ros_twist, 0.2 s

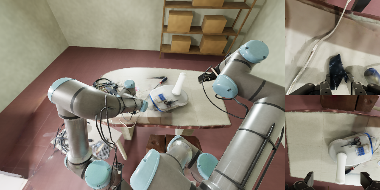R 371 -334 442, 48 -2 -88, 2 100 -1, 88. L 513 116 13, -1 0 -100, -19 98 1, 34. Camera -126 39 940, 65 -1 -76, -5 -100 -3

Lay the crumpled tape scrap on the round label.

right_twist: {linear: {x: 0.000, y: 0.000, z: 0.000}, angular: {x: 0.00, y: 0.00, z: 0.00}}
right_gripper: {position: 0.088}
left_twist: {linear: {x: 0.052, y: -0.004, z: 0.148}, angular: {x: 0.00, y: 0.00, z: 0.01}}
left_gripper: {position: 0.000}
